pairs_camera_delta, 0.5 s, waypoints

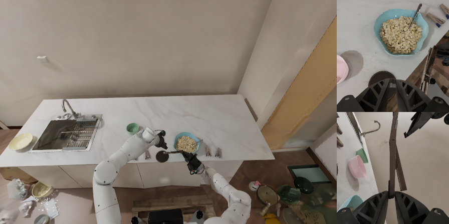R 114 312 1244, -72 -60 35, 31 -73 -61, 7. L -30 238 1191, 39 34 86, 69 51 -51, 7. Camera 1250, -2 -69 -72

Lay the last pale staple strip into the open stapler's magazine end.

R: position x=-50 y=-3 z=+11 rotation rx=-0.7 ry=-2.7 rz=+1.4 grip=-7 | L: position x=+10 y=+14 z=+14 rotation rx=+0.3 ry=+7.9 rz=+9.0 grip=-5
